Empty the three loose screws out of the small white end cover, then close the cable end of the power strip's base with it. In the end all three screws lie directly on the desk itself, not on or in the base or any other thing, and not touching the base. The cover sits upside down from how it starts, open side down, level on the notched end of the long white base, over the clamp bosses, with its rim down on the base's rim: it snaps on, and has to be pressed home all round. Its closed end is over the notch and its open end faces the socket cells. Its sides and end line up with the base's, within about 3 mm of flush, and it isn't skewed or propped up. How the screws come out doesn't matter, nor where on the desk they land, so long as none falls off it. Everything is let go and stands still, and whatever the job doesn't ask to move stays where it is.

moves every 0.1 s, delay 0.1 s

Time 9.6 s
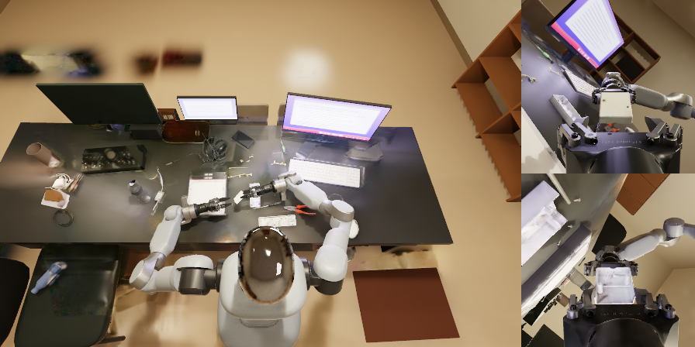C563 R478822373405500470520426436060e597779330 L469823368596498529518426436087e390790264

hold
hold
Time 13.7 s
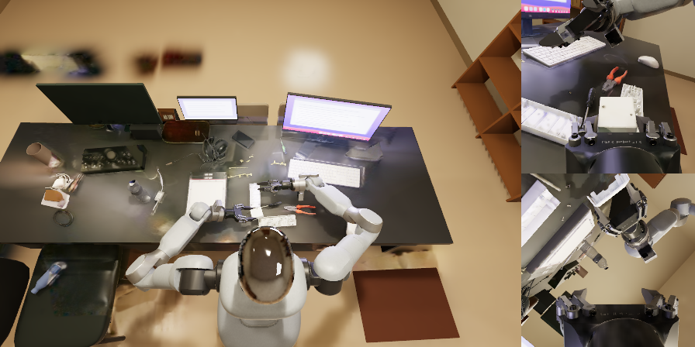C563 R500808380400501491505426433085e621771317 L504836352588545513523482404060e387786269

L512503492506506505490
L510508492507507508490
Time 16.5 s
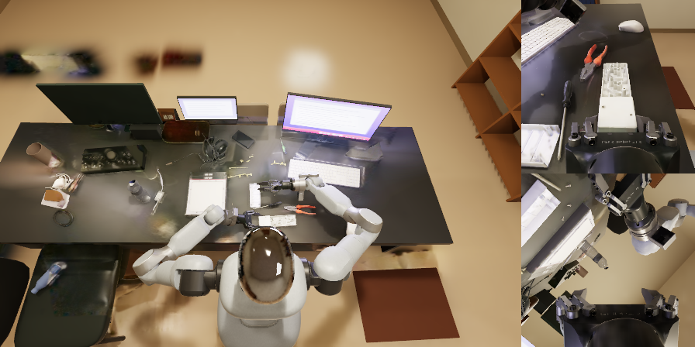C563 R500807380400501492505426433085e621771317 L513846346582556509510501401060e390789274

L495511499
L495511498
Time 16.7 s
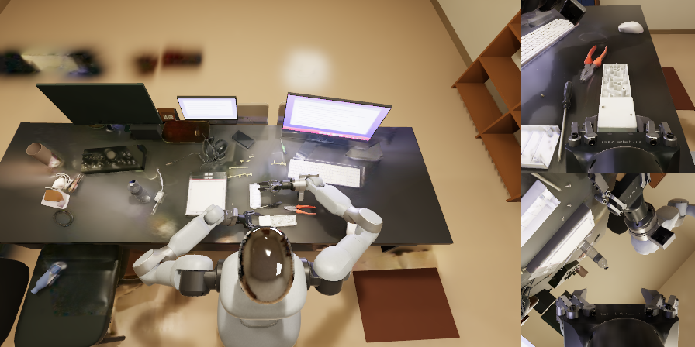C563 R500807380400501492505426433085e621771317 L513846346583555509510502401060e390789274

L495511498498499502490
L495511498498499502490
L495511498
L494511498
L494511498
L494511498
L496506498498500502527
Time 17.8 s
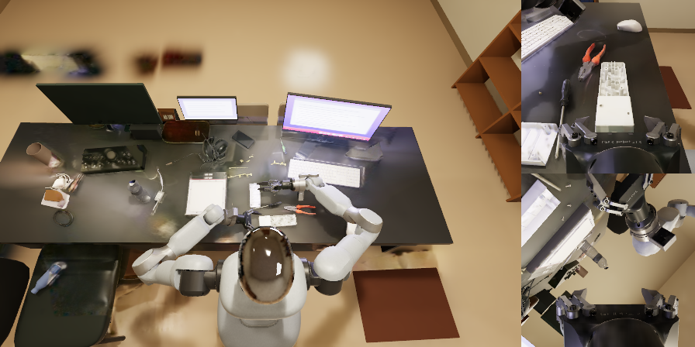C563 R500807380400501492505426433085e621771317 L512845345582557508510499400085e389787274

L472469497
L471468498
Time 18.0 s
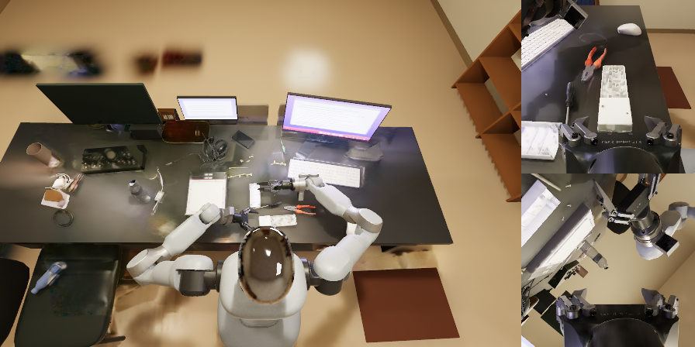C563 R500807380400501492505426433085e621771317 L507839345582557508510500401086e385783272

L474470498
L486483498
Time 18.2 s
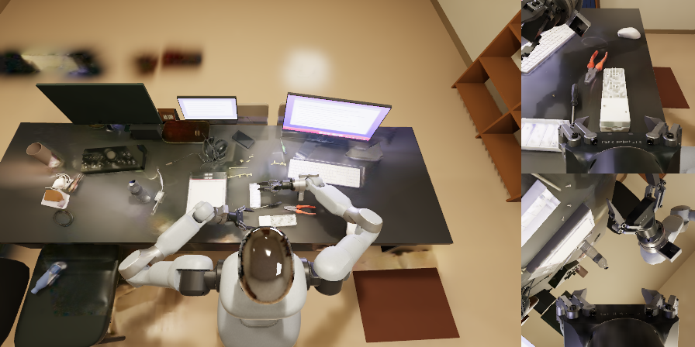C563 R500807380400501492505426433085e621771317 L500831344582557508510500401086e380776271

L496495500
hold
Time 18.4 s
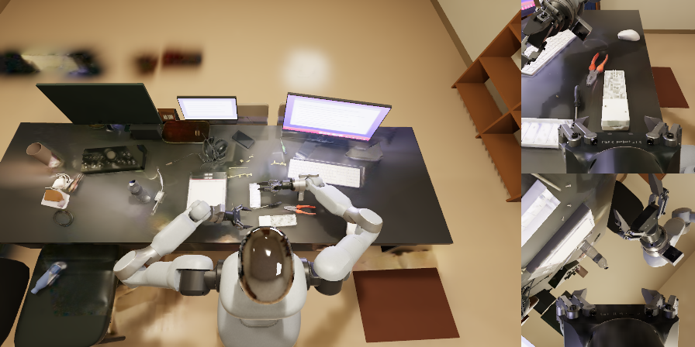C563 R500807380400501492505426433085e621771317 L499830344582557509510500401086e379774270

hold
hold
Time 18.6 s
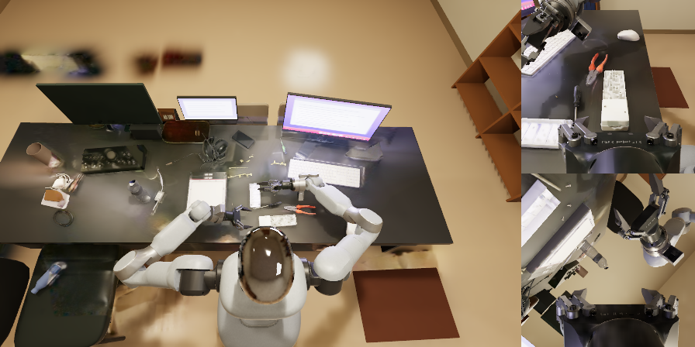C563 R500807380400501492505426433085e621771317 L499830344582557508510500401086e379774270

hold
hold
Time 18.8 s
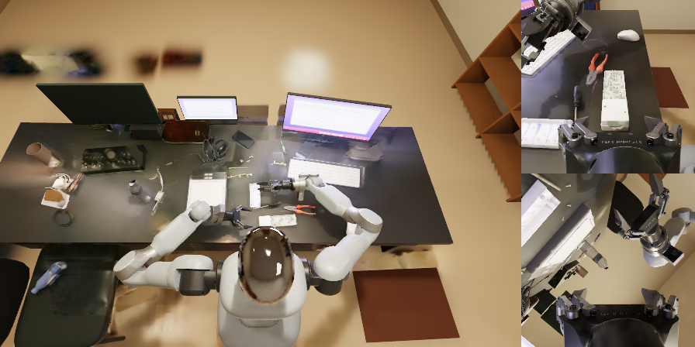C563 R500807380400501492505426433085e621771317 L499830344582557508510500401086e379774270

hold
hold
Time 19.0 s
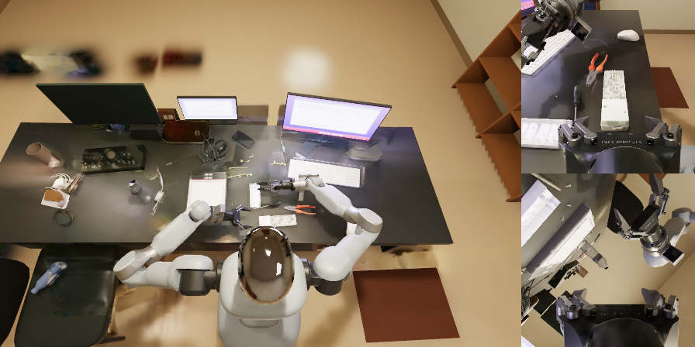C563 R500807380400501492505426433085e621771317 L499830344582557508510500401086e379774270

hold
hold
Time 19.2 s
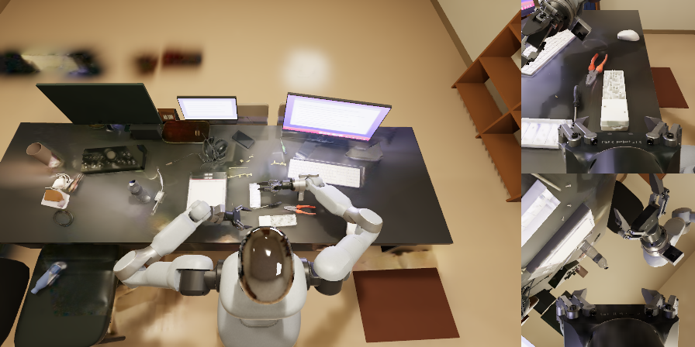C563 R500807380400501492505426433085e621771317 L499830344582557508510500401086e379774270

hold
hold
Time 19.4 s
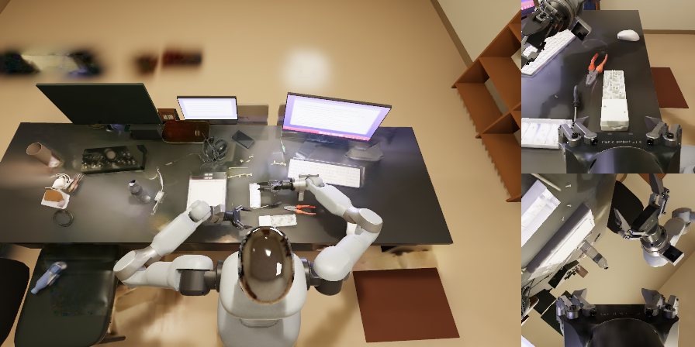C563 R500807380400501492505426433085e621771317 L499830344582557508510500401086e379774270

hold
hold
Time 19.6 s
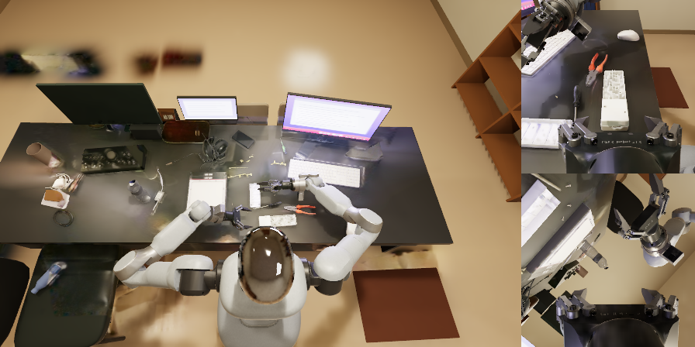C563 R500807380400501492505426433085e621771317 L499830344582557508510500401086e379774270

done
